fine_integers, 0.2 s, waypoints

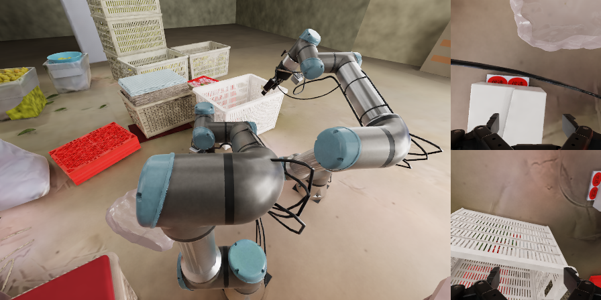R 376 -349 420, 50 0 -86, -1 100 0, 87. L 393 77 175, 0 0 -100, 99 12 0, 88. Camera -111 530 846, 51 -58 -64, -75 -66 1
37603,-34889,41967,-200,26153,-3,8731,39295,7697,17527,-20880,-23439,-14,8760

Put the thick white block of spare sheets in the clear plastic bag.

37602,-34890,41968,-200,26153,-4,8733,39028,6817,15917,-21588,-22798,-14,8759
